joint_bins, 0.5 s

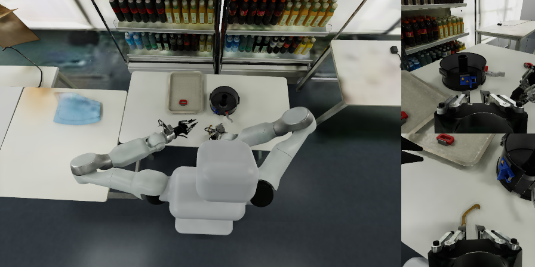R joints -137 -58 72 128 123 4 47, 392 -38 54, 47 26 -84, 49 -87 1, 19. L joints 5 -13 63 -126 -63 0 -5, 429 76 151, 59 -70 -41, -77 -64 -1, 21. Camera -42 17 1303, 32 2 -95, 3 -100 -1

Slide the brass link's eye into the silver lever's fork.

125 121 134 128 139 127 134 52 128 128 128 128 128 128 128 62
